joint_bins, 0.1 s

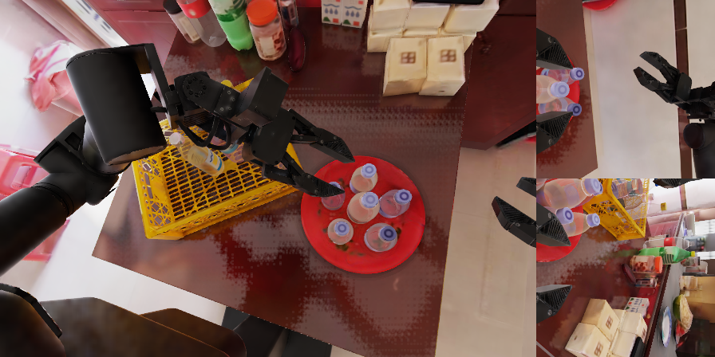R joints 42 -53 -37 -94 -44 -5 67, 349 -442 244, 59 71 -39, 77 -64 0, 46. L joints -45 18 -49 -128 26 71 -43, 310 -175 312, -10 -81 -58, -99 12 0, 49. Camera 195 -181 731, 19 27 -94, 25 -94 -22

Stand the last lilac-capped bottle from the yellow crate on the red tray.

done
